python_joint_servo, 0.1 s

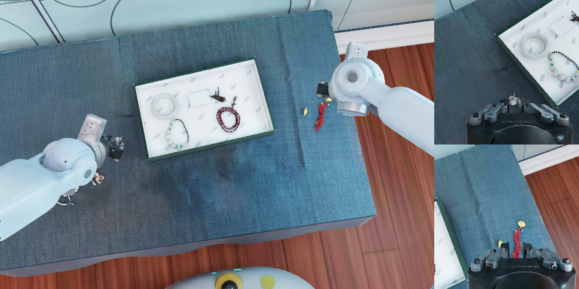R joints 11 35 -58 91 140 -25 63, 544 -311 128, 27 -7 -96, -34 -94 -3, 20. L joints -30 -40 97 -95 -98 23 -17, 524 220 73, 40 -18 -90, -52 -85 -6, 18. Camera 133 25 1274, 28 -4 -96, -14 -99 0
right.servo_j([0.188, 0.603, -1.010, 1.591, 2.449, -0.441, 1.097])
right.gripper.move(0.020)
left.servo_j([-0.525, -0.692, 1.702, -1.664, -1.714, 0.398, -0.297])
left.gripper.move(0.018)

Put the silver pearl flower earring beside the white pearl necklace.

left.servo_j([-0.520, -0.629, 1.695, -1.695, -1.774, 0.376, -0.363])
left.gripper.move(0.011)
